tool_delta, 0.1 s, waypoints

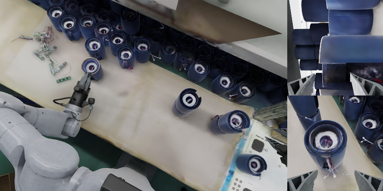R 441 703 41, -38 79 48, 79 0 62, 40. L -269 909 332, 30 -1 95, 0 100 1, 39. Camera 1008, 0 97 25, 100 0 0

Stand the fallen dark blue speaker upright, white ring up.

R499500500500500500501 L505490454499500500501
